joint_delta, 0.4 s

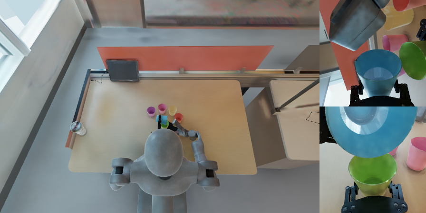R joints 1 14 -14 -80 1 -2 51, 422 -4 50, 41 87 -29, 91 -42 0, 60. L joints 2 12 52 -112 104 51 -38, 430 39 176, 96 3 -27, -28 6 -96, 61. Camera -105 16 1366, 48 2 -88, 3 -100 0

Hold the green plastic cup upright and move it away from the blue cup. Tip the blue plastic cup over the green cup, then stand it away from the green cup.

R500500500500500500500459 L521507465474364494587458
